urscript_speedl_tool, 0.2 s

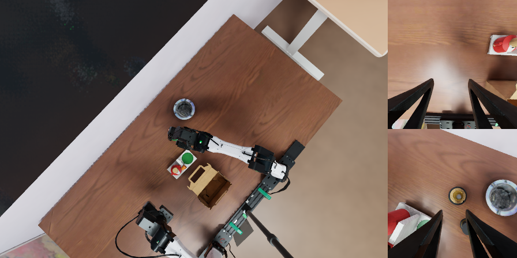R -84 1235 124, -49 86 15, 30 0 95, 42. L -169 1163 -235, -18 97 16, 67 1 74, 60. Camera 1345, -1 99 13, 100 1 0

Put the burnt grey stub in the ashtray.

speedl(in_tool([-0.001, -0.001, -0.002, 0.01, 0.00, 0.02]), a=5) # right
rq_move(146) # right
speedl(in_tool([0.000, 0.000, 0.000, 0.00, 0.00, 0.00]), a=5) # left
rq_move(94) # left
